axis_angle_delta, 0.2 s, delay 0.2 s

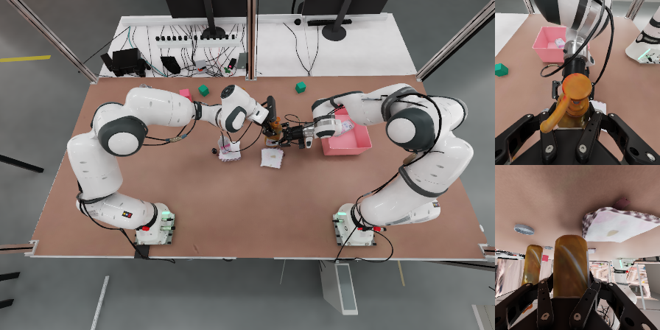R 437 -114 110, 2 93 -36, -100 1 -4, 70. L 432 -113 206, 1 -62 -78, -100 -2 0, 68. Camera -96 14 1051, 36 1 -93, 0 -100 -1

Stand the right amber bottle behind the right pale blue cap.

right position: 7.6 0.2 0.9; rotation: 0.16 0.23 0.96 8.5; gripper: 2.9
left position: 7.8 0.0 0.8; rotation: 0.03 0.03 1.00 8.2; gripper: 2.8
